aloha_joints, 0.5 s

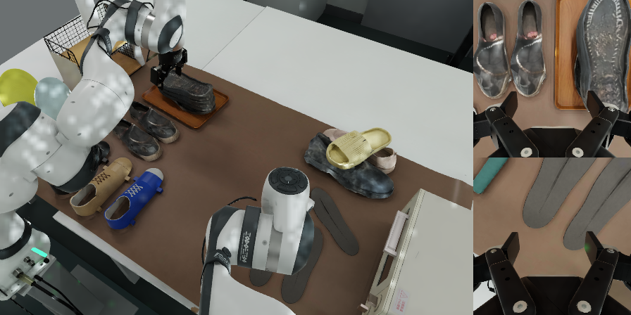R joints 15 -36 5 -159 2 124 -17, 314 -293 131, 0 0 -100, 60 -80 0, 74. L joints 102 -56 -90 -86 -46 92 -73, 636 282 205, 1 19 -98, 100 -7 0, 87. Camera -6 -375 965, 51 31 -80, 52 -85 1
[1.784, -0.982, -1.565, -1.493, -0.798, 1.605, -1.278, 1.00, 0.268, -0.627, 0.090, -2.777, 0.028, 2.160, -0.288, 0.84]

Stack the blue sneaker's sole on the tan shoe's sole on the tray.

[1.774, -0.962, -1.579, -1.516, -0.789, 1.619, -1.275, 1.00, 0.268, -0.627, 0.090, -2.777, 0.028, 2.160, -0.288, 0.85]
